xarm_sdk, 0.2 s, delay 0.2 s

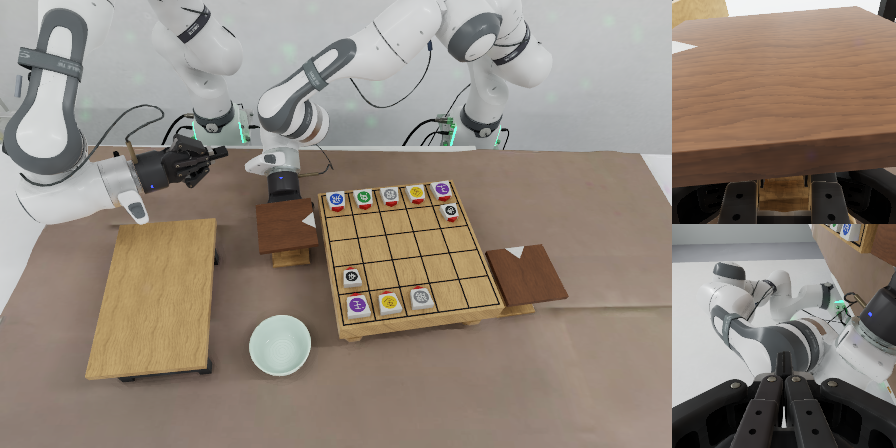R 423 -275 250, -47 88 -7, 1 -8 -100, 1. L 497 -148 37, 92 13 -38, 10 -99 -9, 27. Camera 1052 -54 873, -59 1 -81, 0 100 2
right.set_servo_cartesian([423.1, -274.6, 250.0, -94.2, 1.6, 28.3])
right.set_gripper_position(6)
left.set_servo_cartesian([497.5, -148.0, 36.9, -167.2, -67.0, -6.0])
left.set_gripper_position(264)

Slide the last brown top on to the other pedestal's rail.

right.set_servo_cartesian([423.1, -274.5, 249.8, -94.1, 1.6, 28.3])
right.set_gripper_position(4)
left.set_servo_cartesian([501.0, -152.2, 36.0, -169.5, -68.2, -4.8])
left.set_gripper_position(4)
